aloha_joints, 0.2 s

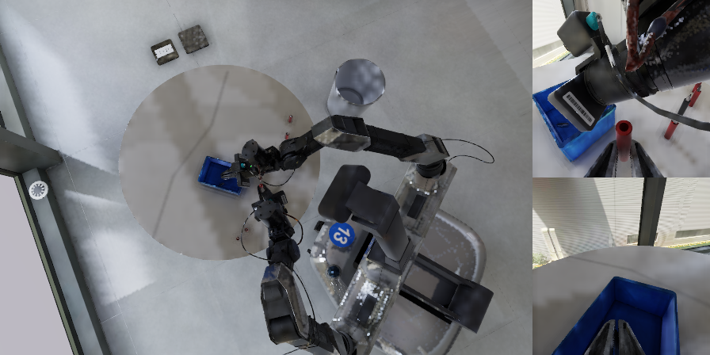R joints 41 129 -113 -10 -11 -18, 531 59 496, 68 52 -52, 61 -79 0, 4. L joints -46 99 -55 -33 17 14, 401 38 520, 66 -47 -59, -58 -82 1, 10. Camera 313 165 1508, 9 -16 -98, -86 -51 0
[-0.801, 1.728, -0.961, -0.574, 0.303, 0.236, 0.11, 0.724, 2.252, -1.974, -0.168, -0.184, -0.308, 0.04]

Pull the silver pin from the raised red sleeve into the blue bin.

[-0.801, 1.728, -0.961, -0.574, 0.303, 0.236, 0.00, 0.729, 2.285, -1.992, -0.179, -0.212, -0.290, 0.00]
